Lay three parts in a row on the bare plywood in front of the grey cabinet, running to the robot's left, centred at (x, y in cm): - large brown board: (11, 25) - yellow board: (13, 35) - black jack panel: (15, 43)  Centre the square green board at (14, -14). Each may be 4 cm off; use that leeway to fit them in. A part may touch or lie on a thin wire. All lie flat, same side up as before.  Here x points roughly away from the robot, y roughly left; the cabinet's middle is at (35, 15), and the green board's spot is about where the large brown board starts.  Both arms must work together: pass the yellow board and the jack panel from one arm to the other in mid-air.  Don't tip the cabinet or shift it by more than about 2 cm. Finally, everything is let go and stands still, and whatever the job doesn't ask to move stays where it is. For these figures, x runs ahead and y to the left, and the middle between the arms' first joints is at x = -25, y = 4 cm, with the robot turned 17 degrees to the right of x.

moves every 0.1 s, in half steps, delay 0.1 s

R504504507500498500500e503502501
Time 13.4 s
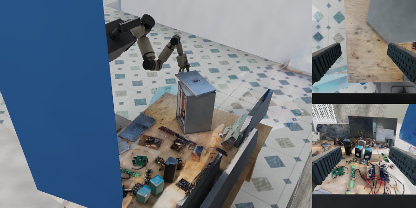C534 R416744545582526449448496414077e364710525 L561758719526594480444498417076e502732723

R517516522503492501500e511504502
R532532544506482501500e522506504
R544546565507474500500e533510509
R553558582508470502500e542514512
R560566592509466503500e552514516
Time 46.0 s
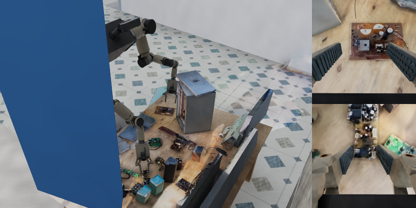C534 R485822539510590458401504486042e428708570 L530810707488585449403500524075e489745786

R498498508500500500486
R498494518
R496490519
R497490517
R498494508
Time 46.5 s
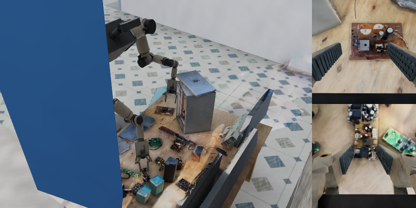C534 R484821543510591459401504486042e428705568 L530810707488585449403500524075e489745786

R500488507
R498480508
R499478506
R499476506
R499476506
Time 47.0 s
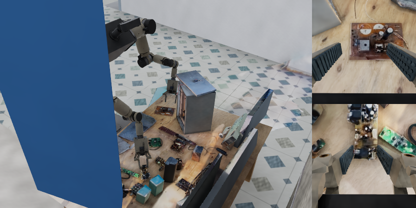C534 R483817545510591459401504486042e429701565 L530810707488585449403500524075e489745786

R501478504
R500478507
R500476507
R501486502
R504496499
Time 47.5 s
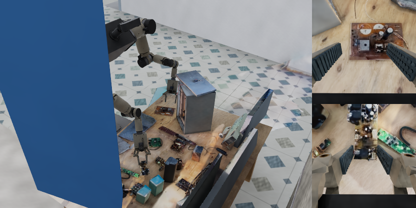C534 R482811547510591459401504486042e429696561 L530810707488585449403500524075e489745786

R504498499e506496508
hold
R504498499
hold
hold
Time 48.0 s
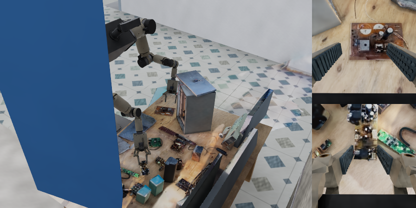C534 R482811547510590459401504486042e430695563 L530810707488585449403500524075e489745786

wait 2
R509496530501486502490e506496508
R528486609504452507490e515486526
R540472691506416513490e524478546
R528458737506396513490e529470560
R502452738504394509490e527464561
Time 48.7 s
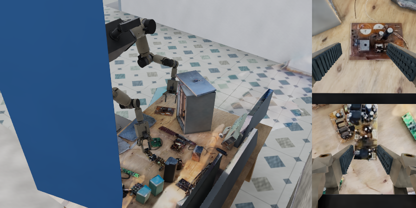C534 R488805585523593472426498433042e434691569 L530810707488585449403500524075e489745786

R481456697500408507490e520470554
R479472618498444504490e511482534
R492490542500482500490e503494512
R499498506
hold
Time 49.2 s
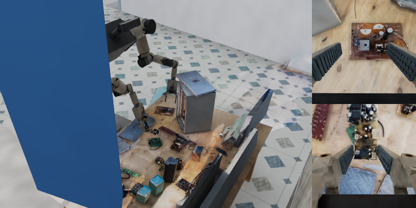C534 R485799613530594485463497407042e438686578 L530810707488585449403500524075e489745786

hold
hold
R502498521500486500490e501498502
R498492572502448496490e502492506
R477486627506408491490e503484505
R443482655506386491490e503480508
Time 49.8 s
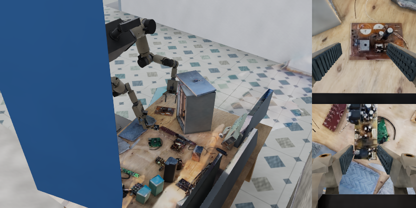C534 R484797625536593497493499400042e438685579 L530810707488585449403500524075e489745786

R408482649504384492490e504480509
R394484618505402494490e503482508
R421490566503440498490e501488504
R472496519499480498490e501496502
R497498502
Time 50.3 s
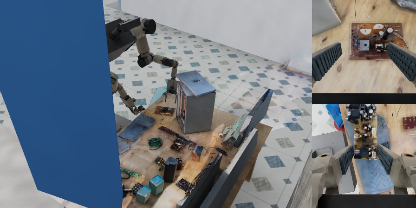C534 R463793656530591529569501428042e438681581 L530810707488585449403500524075e489745786

hold
hold
hold
L485496481498504501500e500502490
L440480432496516505500e501506463
L385454384497530509500e504510432
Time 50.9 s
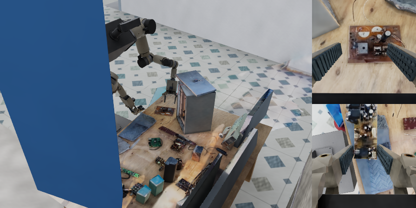C534 R463793656529591530570501428042e439681581 L526809703485585449404499528075e489746783

L351432362496540508500e506508409
L336414365495544503500e503502394
L340408389496546498500e502496392
L358412415496542493500e500488401
L392430445497532492500e498486422
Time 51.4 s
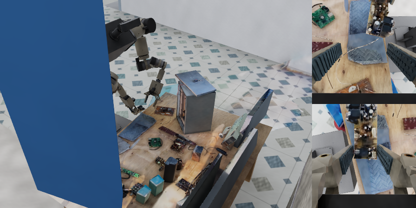C534 R463793656529591530570501428042e439681581 L485788671463583458422498563075e489746760

L439458471498518494500e499490452
L480484489499506496500e499496484
hold
hold
hold
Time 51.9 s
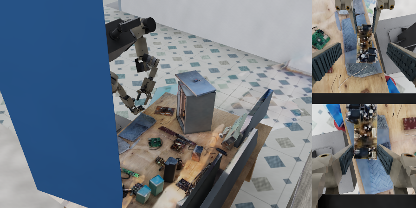C534 R463793656529591530570501428042e438681581 L473780665462584462430501572075e489745750

hold
L495510496498500501495
L491520494497500499495
L492522496499500498490
Re498512489 L491522494498500501493
Re497516488 L491522494497500499491
L491522494499500498494
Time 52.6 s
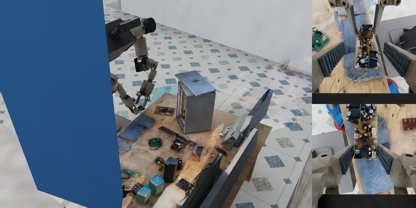C534 R463793656530591530570501428042e438682580 L471785663462583459430503571065e487745752

L489524495
L491522494
L495512496
Re495516486 L496508498
Re495518486 L495512496
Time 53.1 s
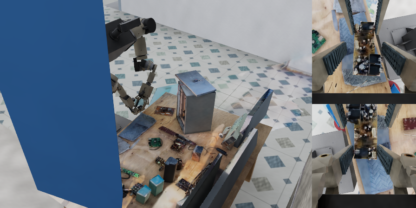C534 R463793656530591529570500428042e438683579 L470791662463583459430503571061e485746753

L496508498500500500484
L499502498500500500484
L500502500500500500483
L500500500500500500492
L499500498500500500490
